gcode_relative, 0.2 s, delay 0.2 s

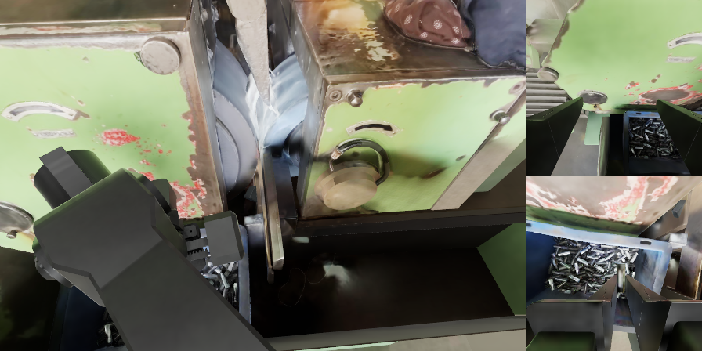R 349 5 236, 35 -2 -94, 15 -99 7, 7. L 354 250 411, 78 -1 -63, -1 -100 1, 86. Camera 179 -101 640, 60 -5 -80, -8 -100 0

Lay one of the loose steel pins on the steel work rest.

T1 G91 G1 X1.2 Y-29.0 Z7.2 A-2.7 B-0.8 C-1.8 S0.0
